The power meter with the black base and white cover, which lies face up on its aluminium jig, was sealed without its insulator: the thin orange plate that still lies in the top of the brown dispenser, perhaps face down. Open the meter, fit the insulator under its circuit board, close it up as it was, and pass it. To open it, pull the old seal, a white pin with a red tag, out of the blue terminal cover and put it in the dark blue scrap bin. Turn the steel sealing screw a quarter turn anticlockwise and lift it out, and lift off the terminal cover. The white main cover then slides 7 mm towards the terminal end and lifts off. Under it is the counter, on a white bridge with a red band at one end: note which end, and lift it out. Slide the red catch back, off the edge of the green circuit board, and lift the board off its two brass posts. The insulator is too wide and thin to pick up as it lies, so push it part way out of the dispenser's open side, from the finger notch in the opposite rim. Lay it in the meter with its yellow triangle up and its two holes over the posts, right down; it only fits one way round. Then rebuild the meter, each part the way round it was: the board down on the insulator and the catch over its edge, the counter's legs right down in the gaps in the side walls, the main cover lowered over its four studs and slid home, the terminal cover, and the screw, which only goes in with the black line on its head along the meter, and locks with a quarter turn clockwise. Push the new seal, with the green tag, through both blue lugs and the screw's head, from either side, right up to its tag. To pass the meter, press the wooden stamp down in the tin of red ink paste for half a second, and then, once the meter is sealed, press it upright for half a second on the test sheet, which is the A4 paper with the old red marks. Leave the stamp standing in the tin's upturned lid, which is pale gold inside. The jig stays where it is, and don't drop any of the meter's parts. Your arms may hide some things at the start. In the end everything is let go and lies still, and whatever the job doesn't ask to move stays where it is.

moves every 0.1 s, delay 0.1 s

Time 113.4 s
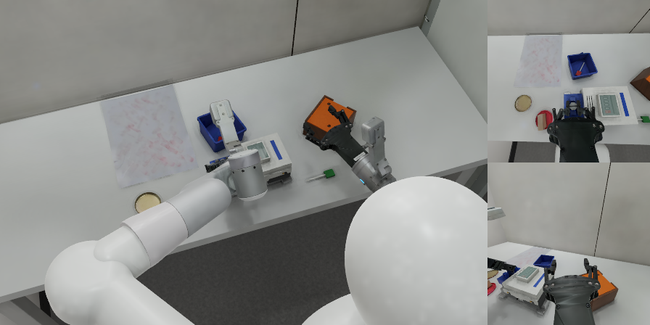C557 R548734429439493579579495561071e633746310 L493752409477575562594500535018e451686315

R493502497498494495500 L500490501
R486504495497488491500 L500479502
R480502494497485489496 L500470502
R476504493497485488500 L499469502
R475504492497486488495 L486477495
R475504492497486489500 L473484488
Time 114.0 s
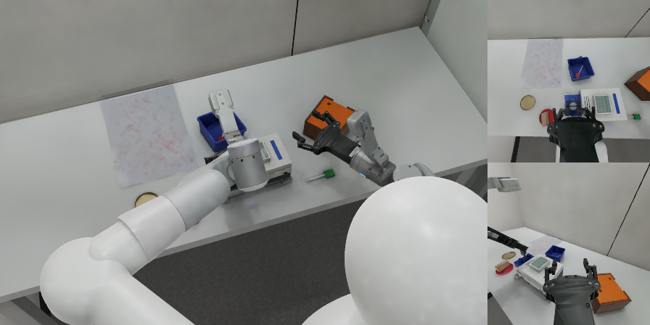C557 R537738425422512562561486578067e637742319 L491742408478576562594500534018e449683313

R484501495498491494500 L477492490
R487501497498493495500 L478494490
R484505495497492493500 L474496487
R482503495498491492500 L465496485
R482503495498490492500 L467498484
